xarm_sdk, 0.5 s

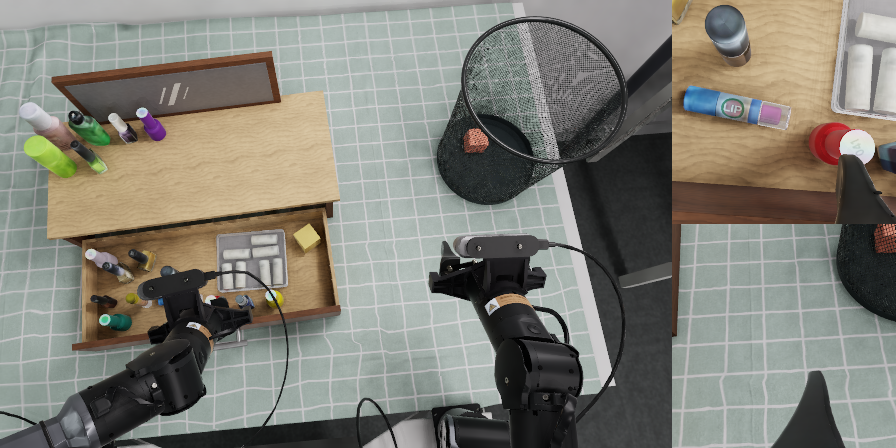R 253 -306 215, 71 -3 -71, -4 -100 0, 61. L 219 73 112, 44 2 -90, 12 -99 4, 26. Camera 124 -103 842, 28 -3 -96, -9 -100 1
right.set_servo_cartesian([253.3, -305.7, 214.8, -179.8, -45.1, -2.4])
right.set_gripper_position(522)
left.set_servo_cartesian([218.6, 73.2, 112.3, 177.6, -25.7, 8.1])
left.set_gripper_position(224)

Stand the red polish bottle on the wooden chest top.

right.set_servo_cartesian([253.2, -305.4, 214.7, -179.7, -45.1, -2.6])
right.set_gripper_position(533)
left.set_servo_cartesian([218.5, 78.1, 102.0, 179.6, -25.5, 7.2])
left.set_gripper_position(232)
